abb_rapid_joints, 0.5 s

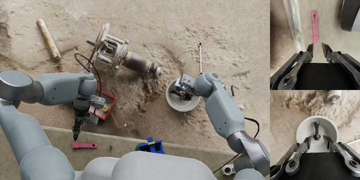R joints -40 70 -15 56 -27 -25 -52, 429 -143 75, 5 20 -98, 97 -23 0, 43. L joints 7 -49 89 -73 -18 32 68, 148 314 163, -66 14 -74, -75 -5 66, 27. Camera 100 44 1551, 21 3 -98, 14 -99 0
T_ROB_R: MoveAbsJ [-39.5,69.5,-15.0,56.3,-26.7,-24.8,-52.2], vmax, fine, tool0;
T_ROB_R: g_MoveTo 43.4;
T_ROB_L: MoveAbsJ [7.5,-48.9,89.2,-73.1,-18.2,32.4,67.9], vmax, fine, tool0;
T_ROB_L: g_MoveTo 27.0;

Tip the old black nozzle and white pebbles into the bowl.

T_ROB_R: MoveAbsJ [-42.0,62.3,-13.9,70.8,-25.2,-28.6,-59.0], vmax, fine, tool0;
T_ROB_R: g_MoveTo 55.5;
T_ROB_L: g_MoveTo 27.5;
